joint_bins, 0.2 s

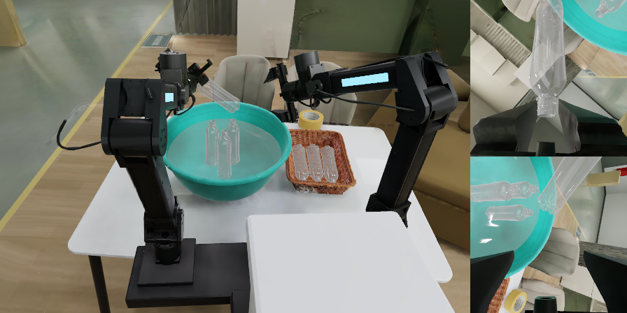R joints 25 92 64 -3 -8 88, 426 -29 372, 71 48 -52, 46 24 85, 85. L joints -4 75 48 12 10 -40, 426 190 431, 94 -24 -26, 1 75 -66, 25. Camera -466 128 847, 78 -5 -62, -5 -100 1

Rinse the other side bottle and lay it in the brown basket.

133 128 114 158 135 147 255 111 122 100 168 102 100 0
